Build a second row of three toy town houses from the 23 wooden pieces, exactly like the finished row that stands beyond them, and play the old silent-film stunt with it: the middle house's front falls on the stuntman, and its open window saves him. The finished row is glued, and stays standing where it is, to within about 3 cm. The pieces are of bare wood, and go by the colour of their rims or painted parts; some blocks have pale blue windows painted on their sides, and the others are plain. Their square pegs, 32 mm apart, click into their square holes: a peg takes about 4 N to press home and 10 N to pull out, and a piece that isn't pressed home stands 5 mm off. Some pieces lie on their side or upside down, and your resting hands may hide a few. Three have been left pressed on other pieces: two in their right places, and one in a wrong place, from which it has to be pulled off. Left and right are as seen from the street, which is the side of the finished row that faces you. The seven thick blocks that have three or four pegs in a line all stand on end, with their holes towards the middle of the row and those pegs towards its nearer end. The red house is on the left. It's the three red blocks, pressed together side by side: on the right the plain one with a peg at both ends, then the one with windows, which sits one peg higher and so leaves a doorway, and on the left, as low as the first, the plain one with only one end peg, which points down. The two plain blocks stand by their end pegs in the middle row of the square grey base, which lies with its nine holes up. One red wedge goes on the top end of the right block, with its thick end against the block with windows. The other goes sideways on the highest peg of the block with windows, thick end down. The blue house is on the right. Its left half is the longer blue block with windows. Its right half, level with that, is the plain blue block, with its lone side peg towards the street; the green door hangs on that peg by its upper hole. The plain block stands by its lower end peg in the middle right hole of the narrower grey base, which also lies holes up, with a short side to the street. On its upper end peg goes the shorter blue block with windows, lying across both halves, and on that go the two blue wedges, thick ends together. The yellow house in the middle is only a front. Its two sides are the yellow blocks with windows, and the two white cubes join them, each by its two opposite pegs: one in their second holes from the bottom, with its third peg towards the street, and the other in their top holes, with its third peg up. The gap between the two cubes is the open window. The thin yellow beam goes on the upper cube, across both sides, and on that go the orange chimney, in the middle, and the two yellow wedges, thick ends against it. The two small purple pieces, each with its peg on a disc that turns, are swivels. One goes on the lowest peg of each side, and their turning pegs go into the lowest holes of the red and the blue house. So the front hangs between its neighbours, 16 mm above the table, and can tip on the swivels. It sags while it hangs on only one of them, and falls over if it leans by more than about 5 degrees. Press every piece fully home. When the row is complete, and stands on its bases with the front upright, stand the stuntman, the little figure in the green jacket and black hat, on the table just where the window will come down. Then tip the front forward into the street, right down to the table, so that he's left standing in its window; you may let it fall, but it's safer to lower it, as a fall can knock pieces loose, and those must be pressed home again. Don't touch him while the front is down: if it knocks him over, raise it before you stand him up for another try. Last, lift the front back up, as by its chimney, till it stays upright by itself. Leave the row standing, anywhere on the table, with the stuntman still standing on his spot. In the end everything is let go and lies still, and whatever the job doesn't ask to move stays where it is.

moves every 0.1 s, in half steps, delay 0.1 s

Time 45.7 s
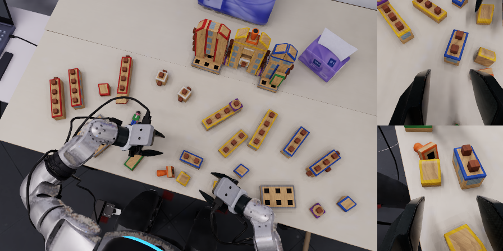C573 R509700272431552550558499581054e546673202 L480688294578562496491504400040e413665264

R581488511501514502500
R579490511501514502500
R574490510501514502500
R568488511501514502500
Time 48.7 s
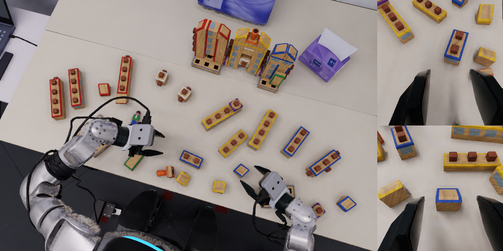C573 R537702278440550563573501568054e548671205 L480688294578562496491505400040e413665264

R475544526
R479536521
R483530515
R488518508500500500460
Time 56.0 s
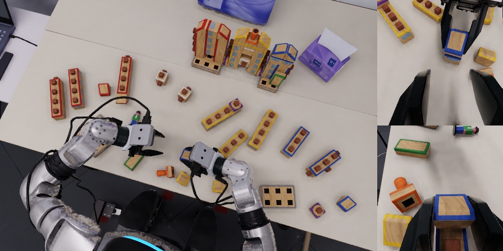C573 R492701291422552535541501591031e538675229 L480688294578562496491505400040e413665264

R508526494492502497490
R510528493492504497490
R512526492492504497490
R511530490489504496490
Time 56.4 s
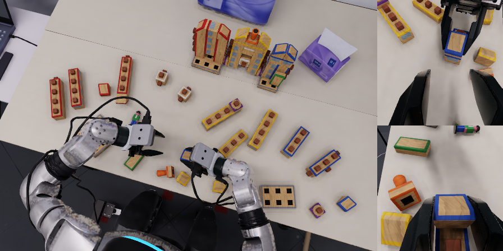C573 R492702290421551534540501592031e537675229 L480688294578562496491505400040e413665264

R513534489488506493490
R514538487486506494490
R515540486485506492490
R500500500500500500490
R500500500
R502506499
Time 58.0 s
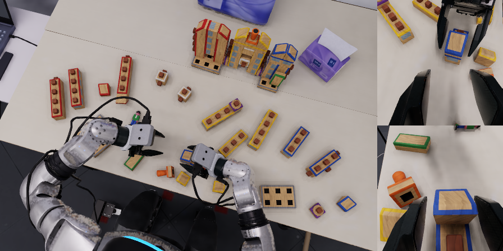C573 R493703290422552534541502591049e538675228 L480688294578562496491505400040e413665264

R527458487
R534446483
R544452481497512504500
R548464479495524504500
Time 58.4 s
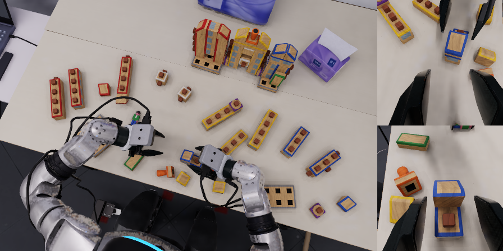C573 R499698288423554535542501591049e542673225 L480688294578562496491505400040e413665264

R557478476495534503506
R567484478496540502506
R574488479496542502500
R576488478496542502500
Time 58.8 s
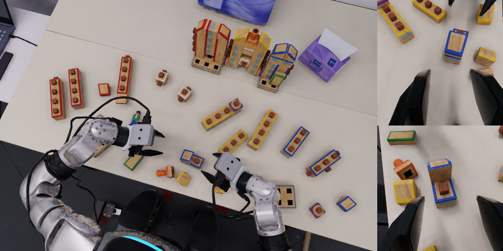C573 R510696283432556548560505580054e546672216 L480688294578562496491505400040e413665264

R550488489498528501500
R551490486500528500500
R563494483497534499500
R552496483497528499500
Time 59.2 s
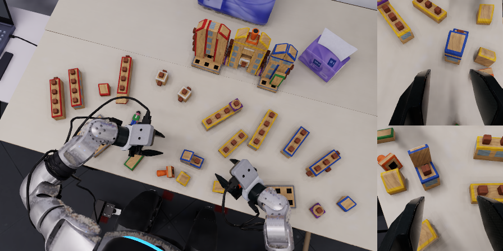C573 R521695280443557559575506566054e547672208 L480688294578562496491505400040e413665264

R555492484498528501500
R565496479496534500500
R554496483497528499500
R556494483497528499500
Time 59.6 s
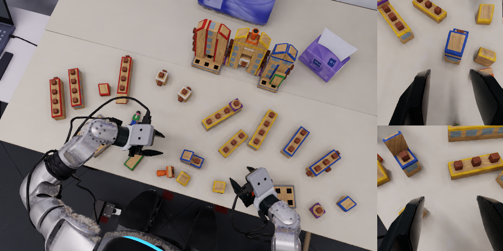C573 R531696277456559567586507550054e547672201 L480688294578562496491505400040e413665264

R567496478497534499500
R555498480496528500500
R557496481497530499500
R567498478496534500500
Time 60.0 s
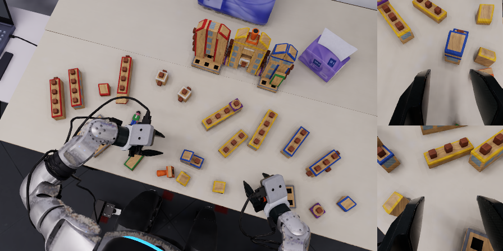C573 R541695274469561573594507535054e546671197 L480688294578562496491505400040e413665264

R555500480496528500500
R558498478496530500500
R569502473495536498500
R556502477496528500500
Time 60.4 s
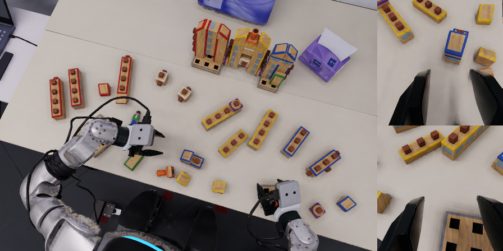C573 R551695271483563576598507517054e545671195 L480688294578562496491505400040e413665264

R557502476496530500500
R568504471494536501500
R555504475496528500500
R558504474494530501500
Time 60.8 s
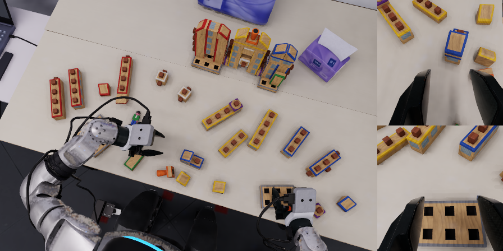C573 R562695267498565576600506498054e545672193 L480688294578562496491505400040e413665264

R567504469493536499500
R557504475494530501500
R558502474496530500500
R568502471496534500500
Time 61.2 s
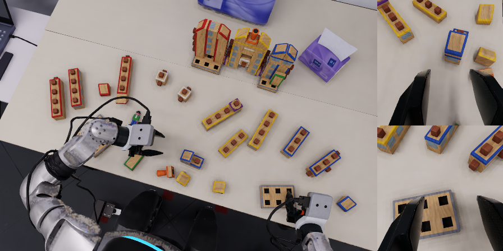C573 R571696264511567573598505480054e545672194 L480688294578562496491505400040e413665264

R555502475496528500500
R559504471493530499500
R568506467493536499500
R557504472495530498500
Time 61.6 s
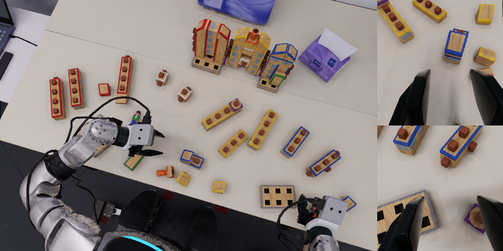C573 R581696260523569569593505464054e545672196 L480688294578562496491505400040e413665264

R558506469493532499500
R566504467492534497500
R555506471493530499500
R549508472493528499500
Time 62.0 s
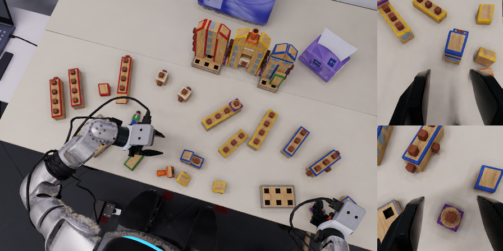C573 R591696257536571561585503447054e546672199 L480688294578562496491505400040e413665264

R548506474493526499500
R548506474495526498500
R540508476495522498500
R533508481495518498500
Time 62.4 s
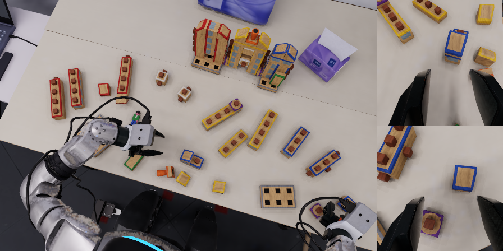C573 R598698254544572554576502435054e547672202 L480688294578562496491505400040e413665264

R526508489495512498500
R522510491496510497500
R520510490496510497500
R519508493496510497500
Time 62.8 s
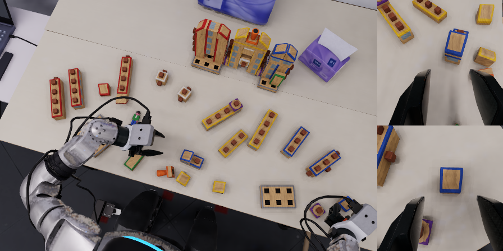C573 R602699252548573549571501430054e547671204 L480688294578562496491505400040e413665264

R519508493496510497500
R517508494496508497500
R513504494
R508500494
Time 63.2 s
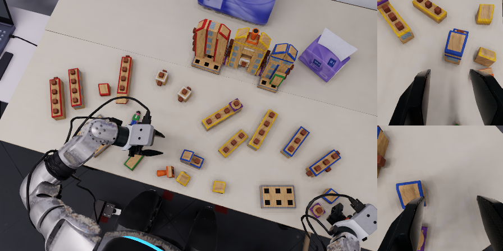C573 R604701252551573546567500426054e547672206 L480688294578562496491505400040e413665264

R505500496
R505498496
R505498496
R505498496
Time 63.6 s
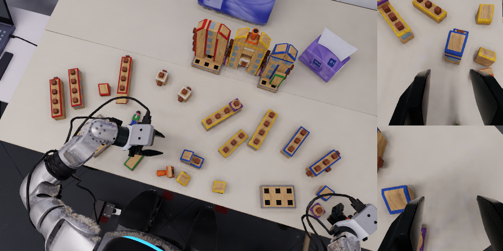C573 R605701252551573546567500426054e548672206 L480688294578562496491505400040e413665264

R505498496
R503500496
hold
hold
